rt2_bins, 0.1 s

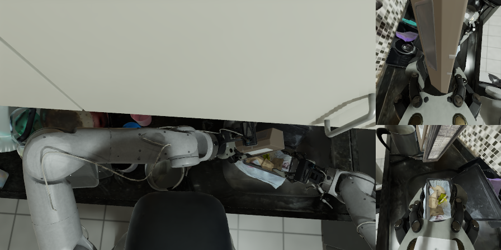R 335 -313 122, 36 87 -33, 93 -33 15, 65. L 362 -188 210, 20 -79 -58, -98 -21 -5, 60. Camera 181 -17 1112, 25 2 -97, 7 -100 0

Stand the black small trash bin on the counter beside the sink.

0 124 127 125 115 136 129 130 127 136 125 137 136 145 211
